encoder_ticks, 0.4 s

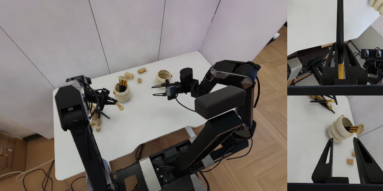R joints 31 121 -35 -66 33 -54, 338 -24 192, 40 87 -28, 74 -13 66, 35. L joints -3 133 -96 54 -46 -33, 376 192 151, -6 -71 -70, 53 -62 58, 12. Camera -44 193 802, 51 -21 -83, -37 -93 0
2403,3425,1655,1297,2421,1439,35,2016,3565,961,2663,1526,1672,12

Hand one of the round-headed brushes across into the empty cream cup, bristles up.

2450,3452,1504,1461,2463,1308,36,1956,3633,878,2703,1416,1722,0
